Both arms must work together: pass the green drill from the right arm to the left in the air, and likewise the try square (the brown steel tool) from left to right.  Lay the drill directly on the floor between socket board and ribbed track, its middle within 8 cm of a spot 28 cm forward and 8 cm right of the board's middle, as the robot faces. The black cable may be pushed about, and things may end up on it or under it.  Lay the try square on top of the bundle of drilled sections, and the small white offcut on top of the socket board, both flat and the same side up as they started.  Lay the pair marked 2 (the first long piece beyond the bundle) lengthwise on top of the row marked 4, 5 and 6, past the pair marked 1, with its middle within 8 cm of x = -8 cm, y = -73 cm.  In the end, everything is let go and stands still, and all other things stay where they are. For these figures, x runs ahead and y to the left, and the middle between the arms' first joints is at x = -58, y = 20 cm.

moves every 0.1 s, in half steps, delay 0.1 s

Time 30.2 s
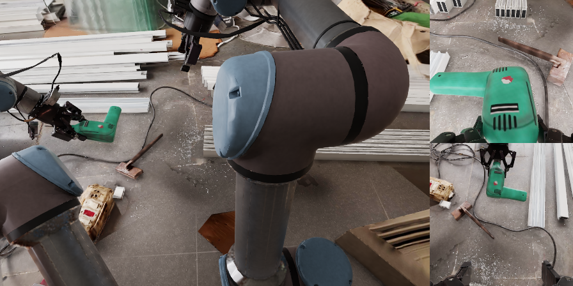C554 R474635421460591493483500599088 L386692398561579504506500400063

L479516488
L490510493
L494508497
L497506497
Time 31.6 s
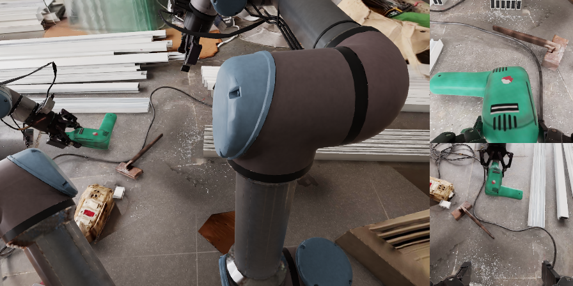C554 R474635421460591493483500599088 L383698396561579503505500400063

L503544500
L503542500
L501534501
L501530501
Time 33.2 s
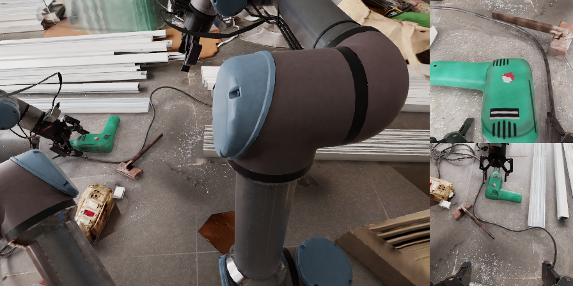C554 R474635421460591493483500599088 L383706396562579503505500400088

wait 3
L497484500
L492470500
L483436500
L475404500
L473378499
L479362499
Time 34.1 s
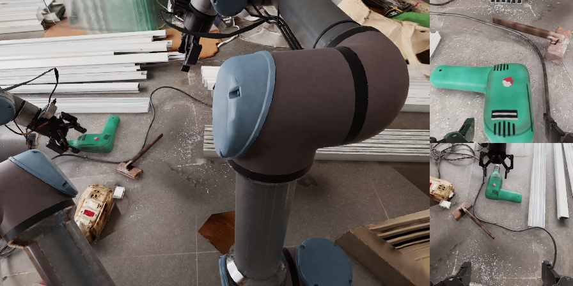C554 R474635421460591493483500599088 L381699396562579503505500400088

L484370499
L490382499
L494414497
L496444499
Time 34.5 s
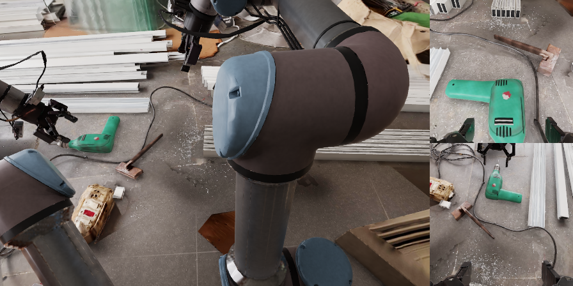C554 R474635421460591493483500599088 L380684396562579503505500400088

L499466499
L499480499
L499488499
L497492500
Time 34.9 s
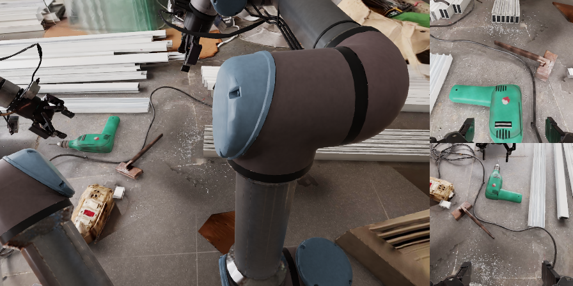C554 R474635421460591493483500599088 L380681396562579503505500400088

L497494500
hold
hold
hold
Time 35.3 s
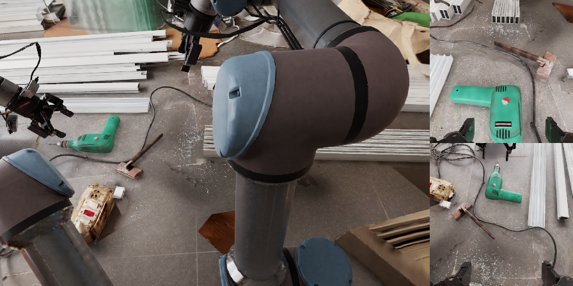C554 R474635421460591493483500599088 L379680396562579503505500400088

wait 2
L503504500
L509506503497496503500
L517510505494490506500
L528514508490484510500
L543518511487476516500
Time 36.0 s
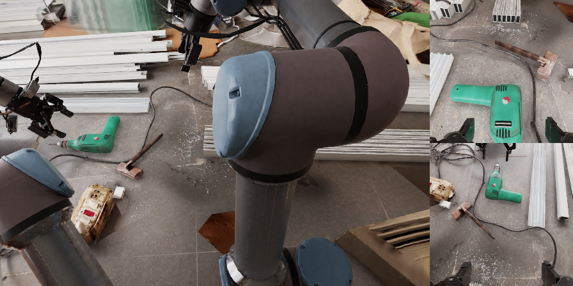C554 R474635421460591493483500599088 L380680396560580504507499400088

L555522509485470519500
L568526505485462521500
L582530499483456523500
L593530490485450524500
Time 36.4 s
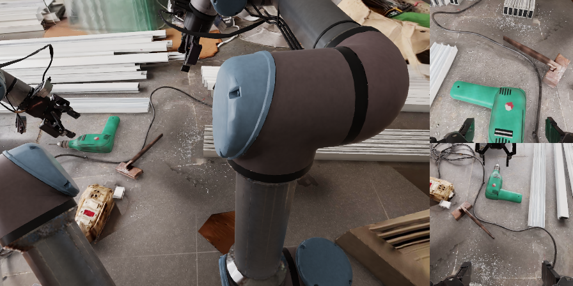C554 R474635421460591493483500599088 L387683397553585506521494402088

L604530482486444526500
L613530470488440524500
L621528459492438523500
L627526445495436520500
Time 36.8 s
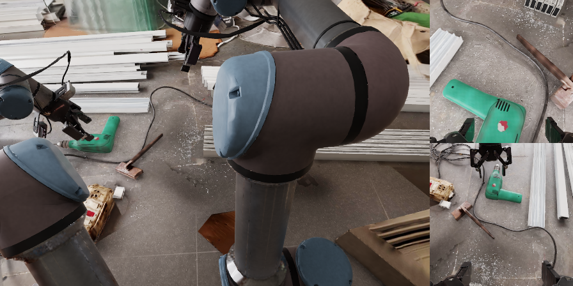C554 R474635421460591493483500599088 L399687395542590512544492410088

L628522435499436518500
L626520425502436516500
L622516418503438511500
L614512415506442508500
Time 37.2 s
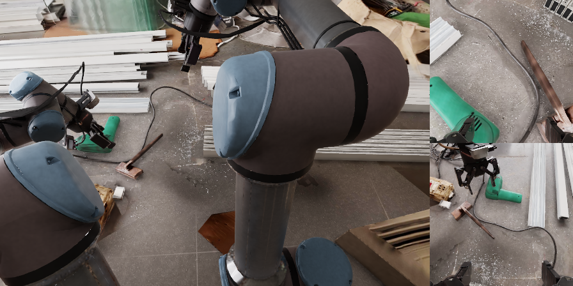C554 R474635421460591493483500599088 L414689387530593521566495425088

L604508417506448506500
L590506423507456504500
L573504434506464503500
L553504451504474501500
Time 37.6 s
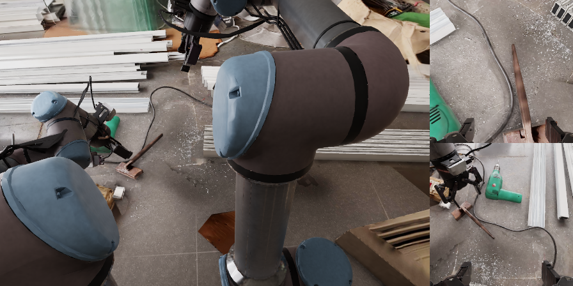C554 R474635421460591493483500599088 L426690378522593529581499441088

L535502467503482500500
L521502481503490500500
L513502490
L507502496
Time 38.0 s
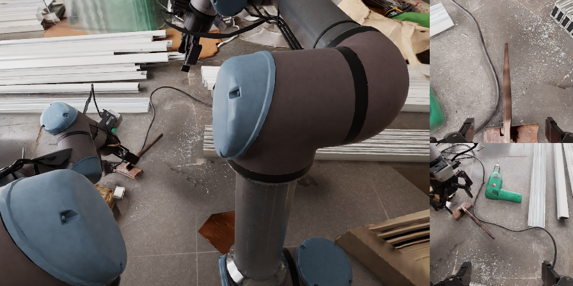C554 R474635421460591493483500599088 L429690374520593532585500447088

L506502497
L504500499
hold
hold
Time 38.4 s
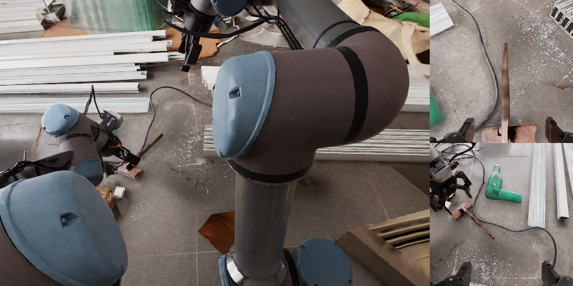C554 R474635421460591493483500599088 L430690374520593532585500447088

hold
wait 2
L499510504500500500460
L499520507500500500460
L499532510500502500460
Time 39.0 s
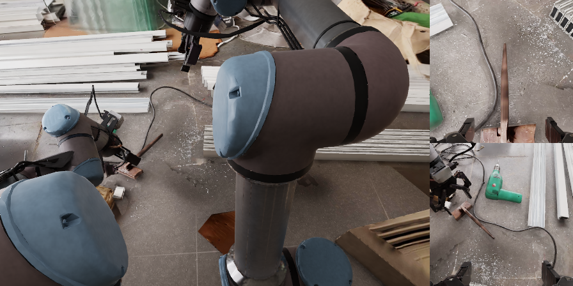C554 R474635421460591493483500599088 L430691374520593532585500447088

L500540511
L500544514500502500460
L503546514500502500472
L504546516500502500487
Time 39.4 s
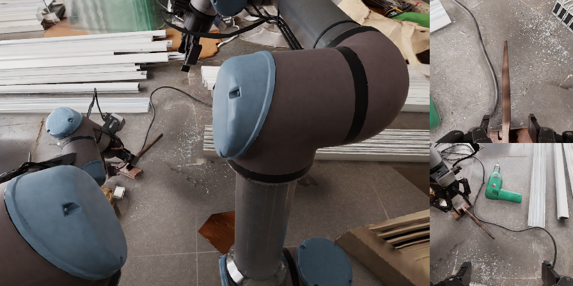C554 R474635421460591493483500599088 L430695375520593532584500446048

L506546517500500500489
L506542514500500500492
L506540514
L506532511
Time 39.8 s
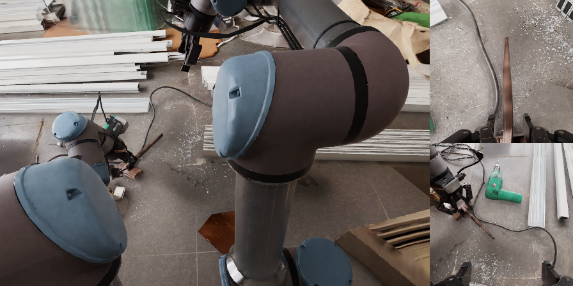C554 R474635421460591493483500599088 L431700377520593532584500446037

L504526510
L504520507
L503516506
L501512504499500499463
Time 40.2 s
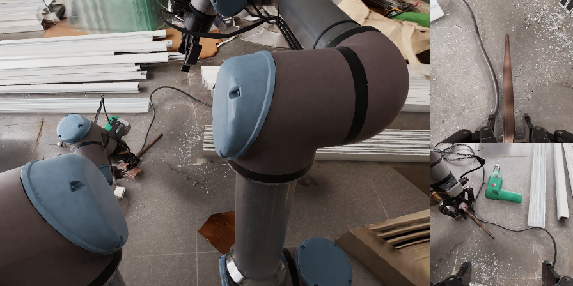C554 R474635421460591493483500599088 L432703378520593532584500446037

L500508503499500499463
L499506501500500500463
L500506500
L500504500500500500471
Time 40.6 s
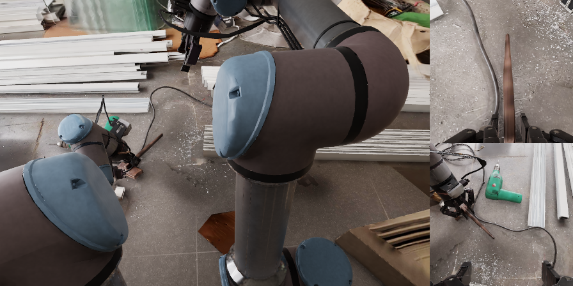C554 R474635421460591493483500599088 L432703378520593532584500446014

L500504500500500500486
L500504500500500500490
L501504499499500499490
L500504497499500499490
L500504497
L500504497
L500504497
L500504497
L500490497
L500474497
L500438497
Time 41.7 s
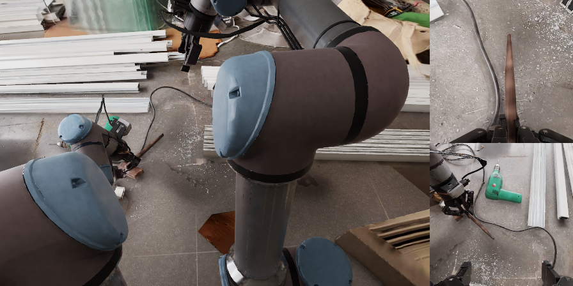C554 R474635421460591493483500599088 L432703378521593532584500446010

L499404499
L510382510501512501490
L524378518501524501490
L541388529501540501490
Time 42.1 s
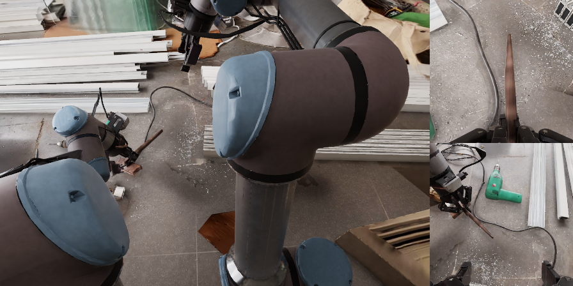C554 R474635421460591493483500599088 L432693378521593531583499444010

L557400536501552501490
L564414540501558501490
L567422543500562500490
L558434538500556500490
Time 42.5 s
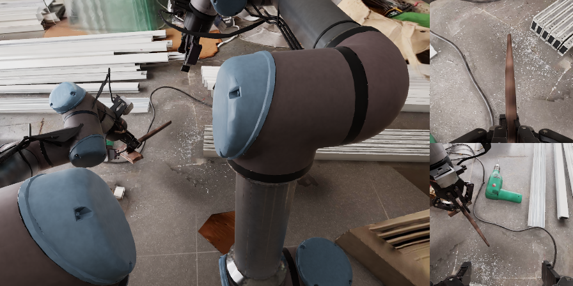C554 R474635421460591493483500599088 L439682383527593526569500428010

L553448532500548500490
L537464522500534500490
L523476514500520500490
L513486507500512500490
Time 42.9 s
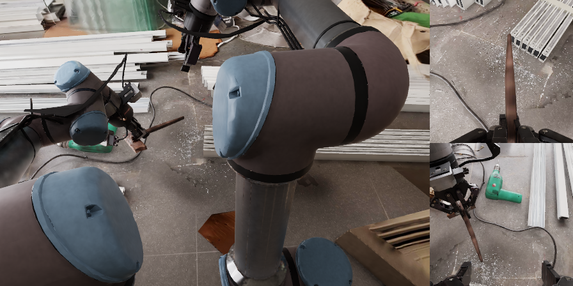C554 R474635421460591493483500599088 L444676386531593520555500416010

L507492504
L504496501
L501496501
hold
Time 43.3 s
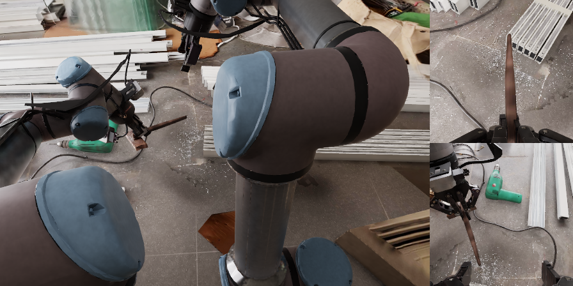C554 R474635421460591493483500599088 L445675387532593519553500415010

hold
R489522486500492503500
R461574454497476506500
R427640406496456510500
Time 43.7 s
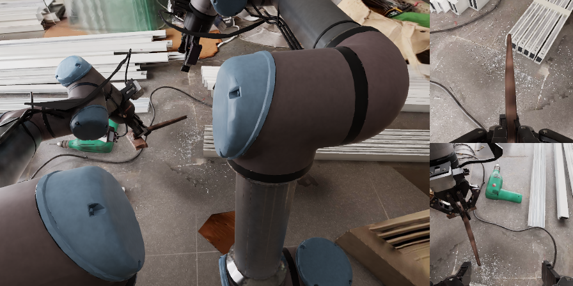C554 R473636420460591492481500598088 L445675387532593519552500415010

R401692358493438516500
R417668377495446514500
R419670360495444514500
R438638378496454513500
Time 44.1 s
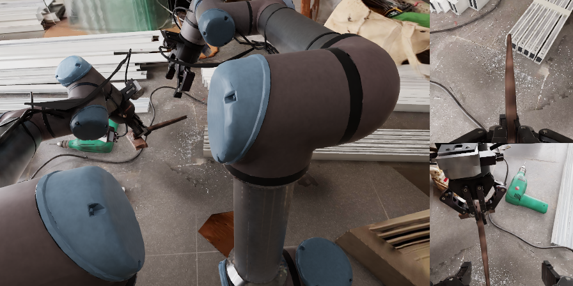C554 R463656406458589481460501592088 L445675387532593519552500415010

R456600407496468510500
R471566438497480506500
R484536465499488504500
R493520482499494501500
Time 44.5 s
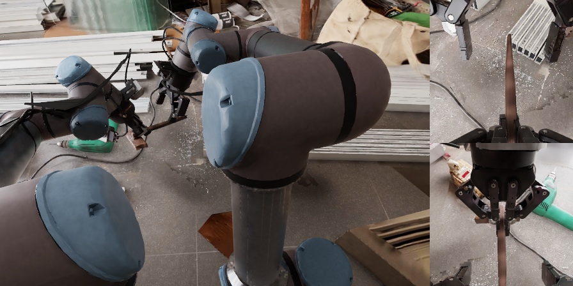C554 R458667396458587475448500586088 L445675387532593519553500415010

R497510492
R499506496
R499504499
hold
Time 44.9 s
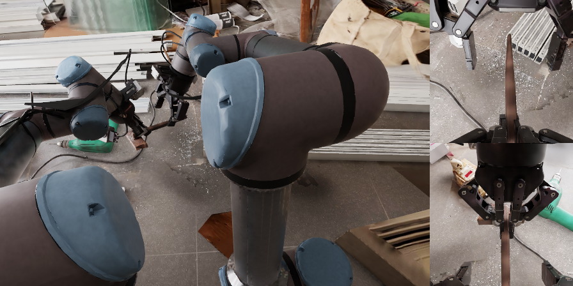C554 R457668395458587474447500585088 L445675387532593519553500415010

hold
hold
hold
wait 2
R497504500500500500460
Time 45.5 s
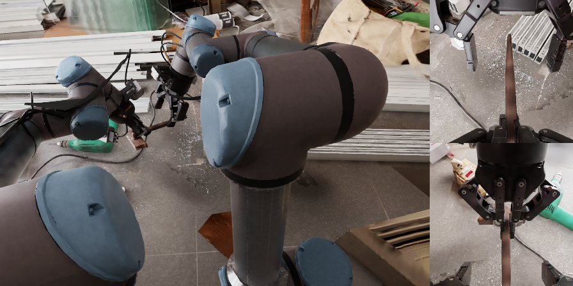C554 R457668394458587473447500585088 L445675387532593519553500415010

R494510497500500500460
R493516496500500500460
R491516494
R491518494500500500460
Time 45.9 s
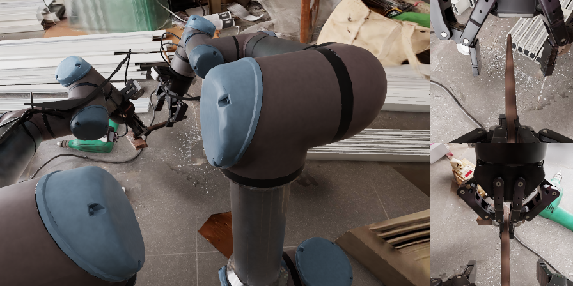C554 R457669394458587473447500585062 L445675387532593519553500415010

R491518494500500500475
R491518494500500500489
R493518493500500500490
R493516493
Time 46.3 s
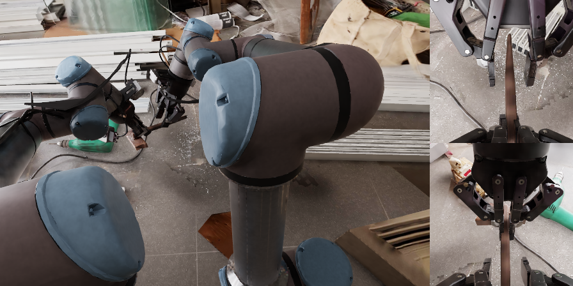C554 R456671394458587473447500585037 L445675387532593519553500415010

R494514494
R494514494
R496512496
R496512496
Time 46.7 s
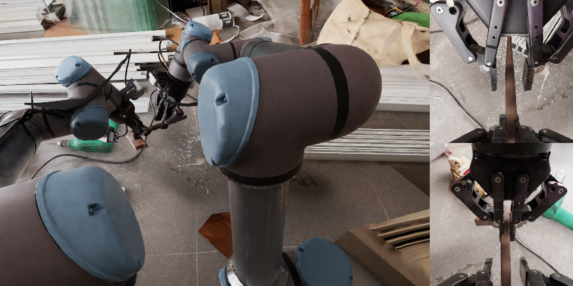C554 R455673393458587473447500585037 L445675387532593519553500415010

R496510496
R496510496
R496510496
R496510496
